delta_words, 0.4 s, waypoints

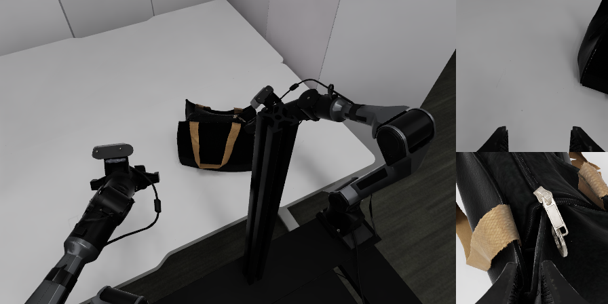R 65 756 684, -68 68 27, 49 15 86, 14. L -231 675 468, -10 63 77, 99 0 13, 35. Camera 937, 0 79 61, 100 0 0

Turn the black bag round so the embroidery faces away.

R right 6 up 8 away 13 ccw 15 tipleft 1 close 14 L right 0 open 1
